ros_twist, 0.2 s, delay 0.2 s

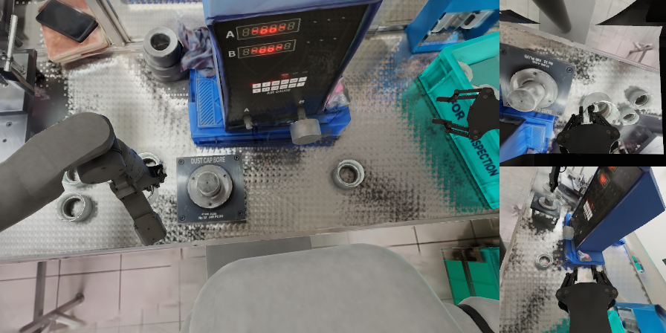R 338 -337 252, 43 79 -44, 82 -14 55, 32. L 293 237 114, 1 1 -100, -31 95 0, 10. Camera 131 43 756, 27 -3 -96, -12 -99 0

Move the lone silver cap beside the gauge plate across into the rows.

right_twist: {linear: {x: 0.000, y: 0.000, z: 0.000}, angular: {x: 0.00, y: 0.00, z: 0.00}}
right_gripper: {position: 0.032}
left_twist: {linear: {x: -0.004, y: 0.004, z: -0.080}, angular: {x: 0.00, y: -0.01, z: 0.03}}
left_gripper: {position: 0.000}
